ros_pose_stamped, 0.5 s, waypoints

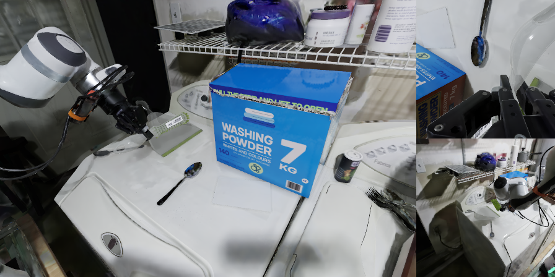R 460 2 118, 24 -55 -80, -22 78 -59, 10. Camera 200 -482 451, 61 55 -57, 63 -77 -7
pose: {position: {x: 0.4601, y: 0.0016, z: 0.1178}, orientation: {x: -0.141, y: 0.939, z: -0.304, w: 0.081}}
gripper: {position: 0.0097}

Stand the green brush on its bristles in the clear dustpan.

pose: {position: {x: 0.4997, y: 0.0484, z: 0.1390}, orientation: {x: -0.314, y: 0.755, z: -0.576, w: 0.007}}
gripper: {position: 0.0002}
